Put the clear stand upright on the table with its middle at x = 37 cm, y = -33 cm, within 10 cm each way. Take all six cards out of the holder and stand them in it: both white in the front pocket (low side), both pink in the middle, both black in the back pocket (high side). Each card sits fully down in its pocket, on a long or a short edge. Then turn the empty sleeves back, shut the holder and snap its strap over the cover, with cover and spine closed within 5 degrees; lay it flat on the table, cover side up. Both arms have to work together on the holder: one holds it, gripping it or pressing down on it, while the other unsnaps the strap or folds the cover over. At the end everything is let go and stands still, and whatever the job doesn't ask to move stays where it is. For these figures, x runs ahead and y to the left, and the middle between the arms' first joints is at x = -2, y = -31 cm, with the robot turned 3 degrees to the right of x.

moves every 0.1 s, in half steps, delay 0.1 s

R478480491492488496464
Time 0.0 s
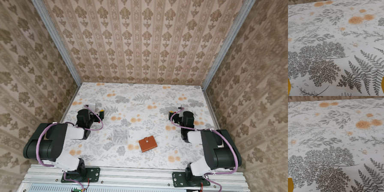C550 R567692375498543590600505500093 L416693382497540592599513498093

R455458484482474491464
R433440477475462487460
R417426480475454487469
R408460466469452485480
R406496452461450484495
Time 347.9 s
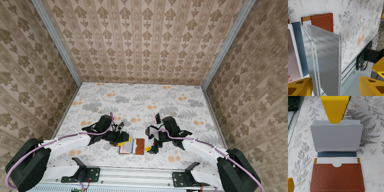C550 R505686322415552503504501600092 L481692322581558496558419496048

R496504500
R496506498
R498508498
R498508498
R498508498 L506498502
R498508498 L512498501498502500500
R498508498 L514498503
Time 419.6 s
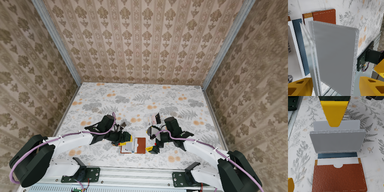C550 R507686322414551505505500600092 L483693322580559495559420496048

L516488507
L518490509
L517492513502492500500
L515496513502492500500
L509500516502492502500
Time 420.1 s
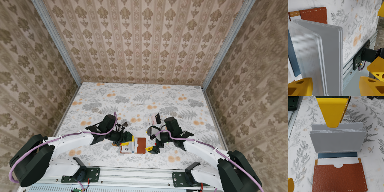C550 R507686322414551505505500600092 L487691321582557494557418496048

L505504518502492504500
L503506516502494504500
L501504516504494504500
L501504516504494504500
L501504514504494504500
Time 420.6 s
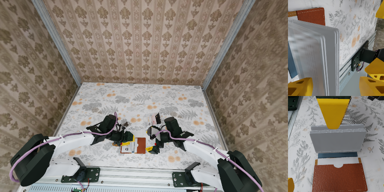C550 R507686322414551505505500600092 L487691321582557494557418497048

L501504514504494504500
L501504516504494504500
L501504514504494504500
L501504514504494504500
L501504514504494504500
L499504514504494504500
L499504514504494504500
L501502514504496502500
L501502512
L501502512
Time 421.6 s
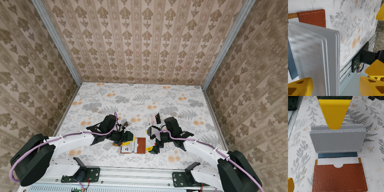C550 R507686322414551505505500600092 L487691322582557495557418497048

L500502510
L498502510
L498504510
L498504510
L498504510
L498504510
L498504510
L498502510
L500502508
L500500506
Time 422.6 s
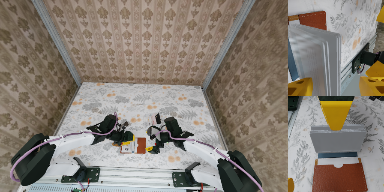C550 R507686322414551505505500600092 L488691323581558496558418497048

hold
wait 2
L478492503
L454486504
L446484500504504502500
L451482488506512502500
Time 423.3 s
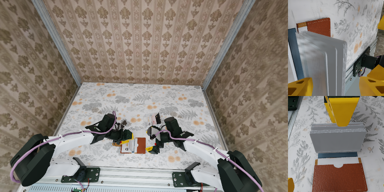C550 R507686322414551505505500600092 L484691326581559500559419498048

L465488476514526505500
L471494473522536509500
L473500473531542511500
L473504473535544512500
R502528504500498506500 L473510473533542515500
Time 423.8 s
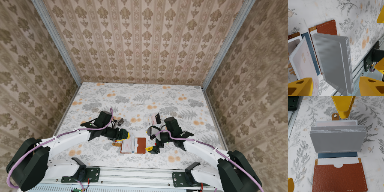C550 R507686322414551505505500600092 L479690326577563498561425476048

R502558508501496512500 L473514477531540515500
R504564510501496514500 L477514481527532515500
R501548516507498516500 L477516483527532515495
R493524526517498517500 L477518483529534519495
R489520525517498515500 L479518485533536519495
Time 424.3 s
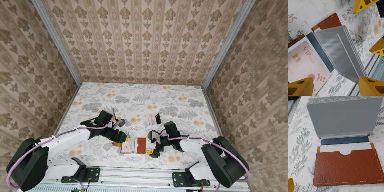C550 R508699321413549499503507600092 L476690326573568497559435452045

R489522521515500511500 L481520485535538520500
R491506518514500509500 L483524481533540523500
R495494518512502507500 L483524479531542523500
R497486516510502506500 L483524481527542523500
R498492510 L481526481521542525500
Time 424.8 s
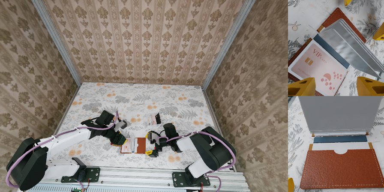C550 R507703323410544501502501600092 L475693326565576499550456425042

R500496506 L481526479519542527500
R502496506 L483526477517542527500
R502498506 L481528475517542527500
R502498506 L481528475515542527500
R502498504 L481530475515542527500
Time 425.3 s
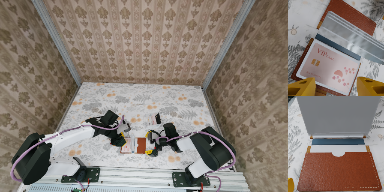C550 R506703323410544502502500600092 L475696326555584497535474410042

R502498506 L481528475515542527500
R502498506 L481528475515542527500
R502498506 L479526477515540529500
R502498504 L479526479515540529500
R502498506 L479526479515540529500
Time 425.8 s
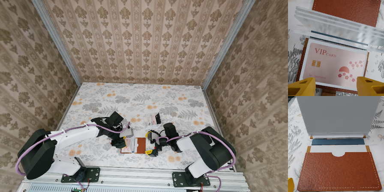C550 R506703323410544502502500600092 L476699325543590498515491402042

R502498504 L477524479515540529500
R502498504 L477524479513538529500
L477520483507528524500
L479520485501518518500
L479518485497510514500
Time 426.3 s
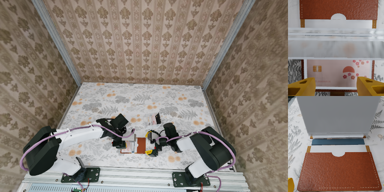C550 R506703323410544502502500600092 L476701325535594501498502400042

L483516485497506512500
L485516485494506510500
L487516485494506510500
L489516486494504510500
L491514488494504508500
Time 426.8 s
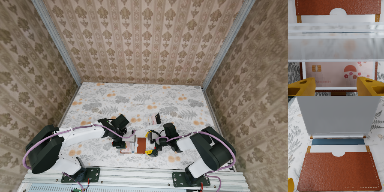C550 R506703323410544502502500600092 L476703325532595500496502400042

L494512490496504506500
L496510490496504506500
L496510492496504506500
L498512492496504506500
L498512492496504506500
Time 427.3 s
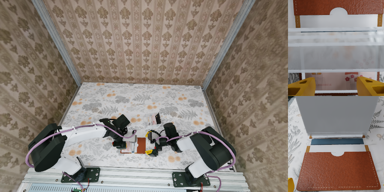C550 R507703323410544502502500600092 L476704325531595500496501400042

L498512492496504504500
L496508490496504504500
L494506490496504504500
L491506488496504504500
L491506488496504506500
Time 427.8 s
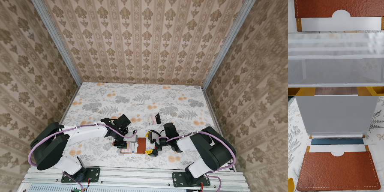C550 R507703323410544502502500600092 L477705326531595500496502400042

L491506488496504506500
L491506486496504506500
L489506486496504506500
L489508486496504506500
L489508486496502506500
L489508486496502506500
L489508486496502506500
L489508486494502506500
L487508487494502506500
L487508487494502506500
L489506486496502506500
L489506486496502506500
L489506486494502506500
L487506487494502506500
L487506487494502506500
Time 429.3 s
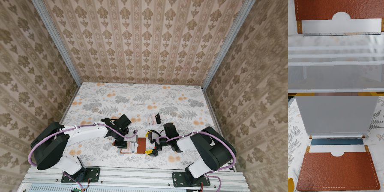C550 R507703323410544502502500600092 L477705326531595500495502400042

L487506487494502506500
L487506489494502506500
L487506489494502506500
L489506488496502504500
L489504488496502504500
L489504488496502504500
L487506489496502504500
L487506489496502504500
L487506489494502504500
L487506489496502504500
L487506489494502504500
L487506489494502504500
L487506489494502504500
L487506489496502504500
L487506487494502504500
L489506488496502504500
L489506488496502504500
L490504490
L490504490
L492504490
L492504490
L492504490
L492504490
L492504490
L492504490
L492504490
L494504492
L496504494
L496504494
L496502494
L496502496
L496502496
L496502496
R496504500 L496510496
R494510500 L494516494
R492514500500498500500 L492522494
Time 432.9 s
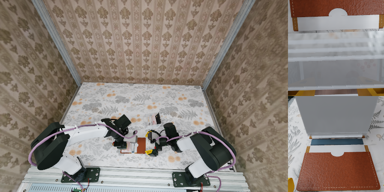C550 R507703323410544502502500600092 L477705325530595499494501400042

R490518500 L490526494498498502500
R492518500 L494524496
R492512500 L496522500
R492506500 L496524502
R492508500 L498522502
